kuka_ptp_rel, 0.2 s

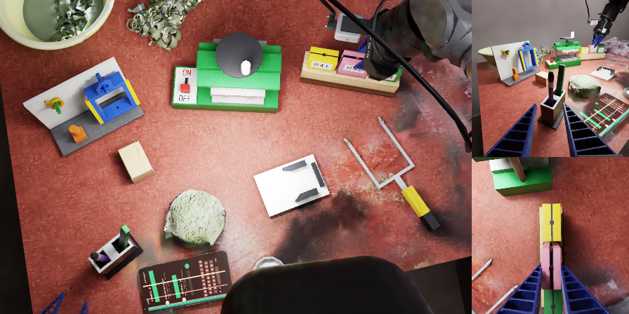R joints -78 -42 79 -32 64 -63 15, 533 -244 93, 14 34 -93, 95 -30 3, 26. L joints 41 56 -27 -89 21 -66 83, 155 304 122, 88 -48 -6, -48 -88 2, 40. Camera 133 36 1120, 23 -3 -97, -12 -99 0

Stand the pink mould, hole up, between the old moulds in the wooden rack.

R: PTP_REL {A1 0.61, A2 2.19, A3 -0.44, A4 3.86, A5 -0.44, A6 0.00, A7 -2.34}
R: GRIP(0.0)
L: GRIP(40.5)
